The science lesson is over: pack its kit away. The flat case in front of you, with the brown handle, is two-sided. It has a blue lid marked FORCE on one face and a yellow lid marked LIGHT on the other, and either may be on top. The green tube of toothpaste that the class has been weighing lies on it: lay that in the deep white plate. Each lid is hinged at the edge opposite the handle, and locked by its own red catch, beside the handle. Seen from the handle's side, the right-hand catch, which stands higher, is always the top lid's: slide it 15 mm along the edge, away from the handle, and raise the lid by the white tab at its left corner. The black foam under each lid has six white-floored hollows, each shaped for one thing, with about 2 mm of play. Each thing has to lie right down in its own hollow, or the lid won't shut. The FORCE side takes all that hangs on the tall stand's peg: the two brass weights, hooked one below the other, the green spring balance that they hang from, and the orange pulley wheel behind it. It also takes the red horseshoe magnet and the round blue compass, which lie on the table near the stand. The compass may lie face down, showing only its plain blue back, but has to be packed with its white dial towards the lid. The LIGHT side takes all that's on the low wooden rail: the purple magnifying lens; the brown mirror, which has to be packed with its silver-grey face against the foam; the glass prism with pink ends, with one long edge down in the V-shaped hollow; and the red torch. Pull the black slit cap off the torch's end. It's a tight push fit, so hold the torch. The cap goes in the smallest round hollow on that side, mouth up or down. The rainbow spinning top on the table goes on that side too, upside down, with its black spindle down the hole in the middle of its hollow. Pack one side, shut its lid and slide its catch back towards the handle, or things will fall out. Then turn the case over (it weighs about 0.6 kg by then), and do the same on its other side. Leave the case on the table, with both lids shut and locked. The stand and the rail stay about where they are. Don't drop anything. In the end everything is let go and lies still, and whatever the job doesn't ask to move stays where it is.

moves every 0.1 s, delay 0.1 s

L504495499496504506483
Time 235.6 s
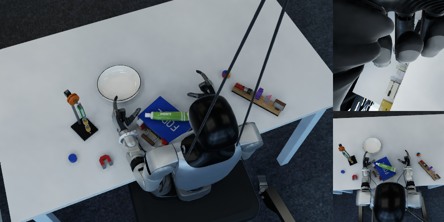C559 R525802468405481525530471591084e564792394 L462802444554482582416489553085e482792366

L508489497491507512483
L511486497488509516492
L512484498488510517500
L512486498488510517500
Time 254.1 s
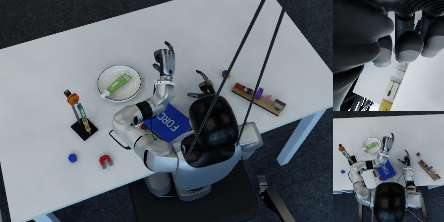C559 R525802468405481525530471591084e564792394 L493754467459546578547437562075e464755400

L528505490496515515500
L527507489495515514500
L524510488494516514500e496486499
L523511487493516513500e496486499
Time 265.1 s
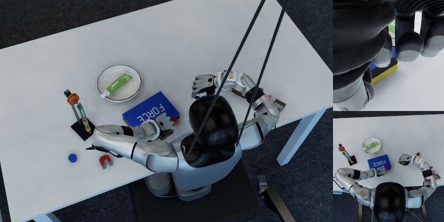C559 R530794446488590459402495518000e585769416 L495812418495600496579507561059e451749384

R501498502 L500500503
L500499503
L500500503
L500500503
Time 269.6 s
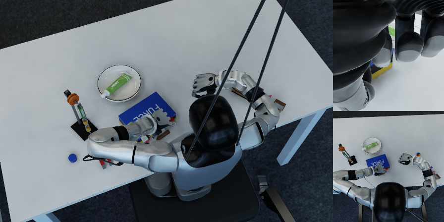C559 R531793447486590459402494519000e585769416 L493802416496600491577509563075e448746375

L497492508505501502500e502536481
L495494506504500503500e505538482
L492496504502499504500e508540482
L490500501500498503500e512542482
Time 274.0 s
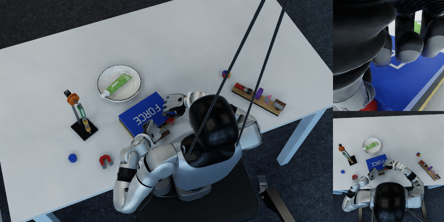C559 R503803431485590460402493520000e569782413 L479803410465592518568511572041e466779343

R498500497 L502501499
hold
hold
hold
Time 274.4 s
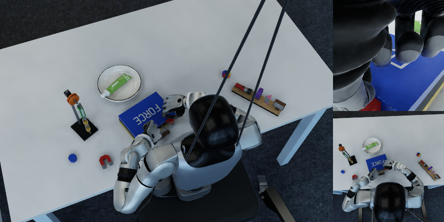C559 R502804431486590459402493520000e569782413 L480804410466592518568512572041e466779343

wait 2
R500504500 L498504501
R501506501 L497507502
R501507501 L496509502500499501500
R501506501 L496509501
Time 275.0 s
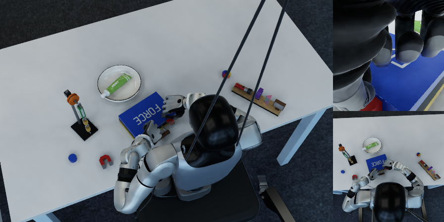C559 R502804431485590460402493519000e569782413 L479805410466592519569511572041e466780343

R500505500 L496508501
R500505500 L495508502
R501504500 L496507501
R501504500 L498504501500500500460
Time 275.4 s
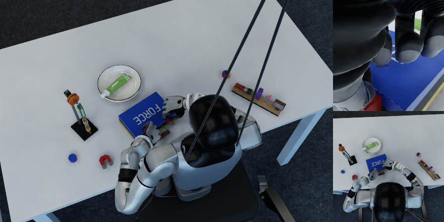C559 R502806431486590460402493519000e569782412 L478808411465592518568512572041e467780343

R501505500 L499502501500500500460
R501504501 L499501500500500500483
R501503501 L499501500499500500483
L499501500499499500483
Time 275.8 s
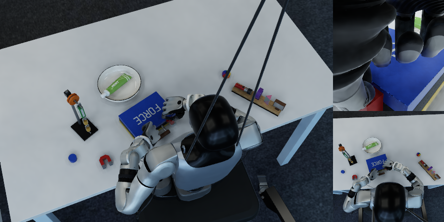C559 R502807431485590460402493519000e569783412 L478808411465592519569511572020e467780343

hold
R500502500
R500503500
R500503500
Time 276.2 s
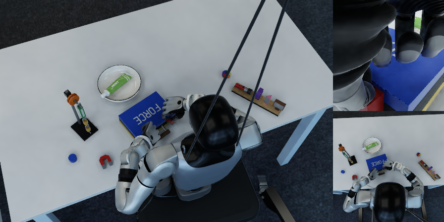C559 R502807431485590460402493519000e569783412 L478808411465592518568511572020e467780343

R500500500
R500500500500500500500
hold
hold
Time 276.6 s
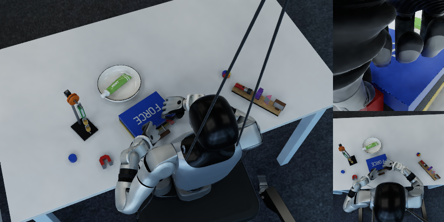C559 R502807431485590460402492519000e569783412 L478808411465592518568511572020e467780343

R500501500
R500502500
R503502502
R505502504
R508502505
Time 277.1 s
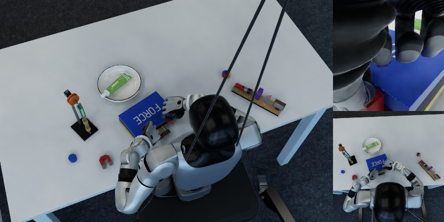C559 R502807431484590460402491518000e569783412 L478808411465592518568511572020e467780343

R509502507
R508502506
R508502506
R509502507
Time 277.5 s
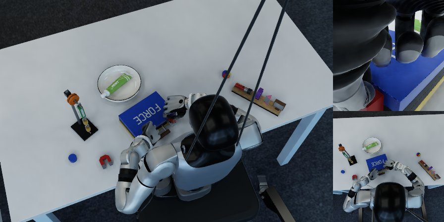C559 R503807432484591461402491518000e570782412 L478808411465592518568511572020e467780343

R508502506
R505502504
R504502503
R504502503
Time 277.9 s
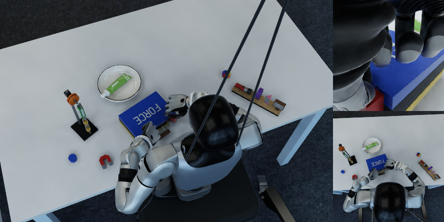C559 R504807433484590461402491518000e571782413 L478808411465592518568511572020e467780343

R504502503
R504502503
R503502502
R502502501
R502502501
R504495502
R506488502
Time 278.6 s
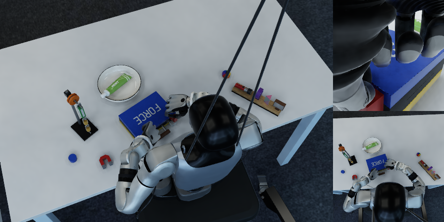C559 R505807434484591460402491519000e572781413 L478808411466592518568511572020e467780343

R515483502
R518480502
R517483501
R514486500
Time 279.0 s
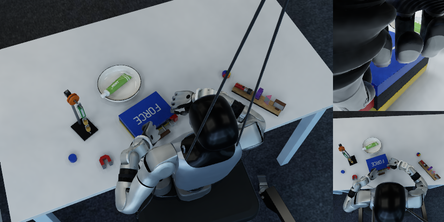C559 R511803435487591461402495521000e576779413 L478808411466592518568511572020e467780343

R512488499
R512490500
R509491500
R507492500
